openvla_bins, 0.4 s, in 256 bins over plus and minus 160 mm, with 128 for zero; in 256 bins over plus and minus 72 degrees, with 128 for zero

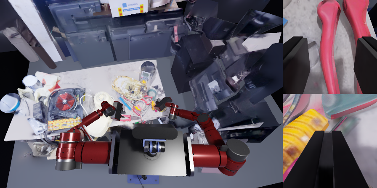R 152 84 1486, -43 -5 90, 74 -59 32, 0. L -165 185 1387, 41 39 83, -13 92 -37, 34. Camera 1392, 1 -46 -89

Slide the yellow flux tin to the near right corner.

138 136 124 128 128 128 0 128 128 128 128 128 128 110
